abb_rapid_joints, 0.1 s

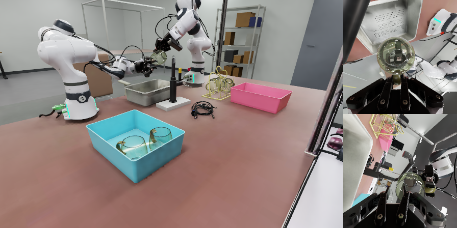R joints 3 -75 111 -123 -31 115 14, 26 -8 249, 96 16 21, -26 36 90, 44. L joints -8 -25 -55 -137 -72 96 -22, -7 33 330, -70 -32 -63, 2 -90 43, 18. Camera 990 -823 429, -64 65 -40, 71 70 1
T_ROB_R: MoveAbsJ [2.8,-74.6,111.3,-122.9,-30.6,115.4,13.6], vmax, fine, tool0;
T_ROB_R: g_MoveTo 43.9;
T_ROB_L: MoveAbsJ [-8.4,-24.6,-55.2,-137.4,-71.7,96.2,-22.0], vmax, fine, tool0;
T_ROB_L: g_MoveTo 17.6;

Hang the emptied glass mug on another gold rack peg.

T_ROB_R: MoveAbsJ [2.6,-74.4,111.0,-122.7,-30.4,115.1,13.5], vmax, fine, tool0;
T_ROB_R: g_MoveTo 44.2;
T_ROB_L: MoveAbsJ [-8.3,-24.5,-55.5,-136.8,-71.6,96.3,-22.0], vmax, fine, tool0;
T_ROB_L: g_MoveTo 0.0;
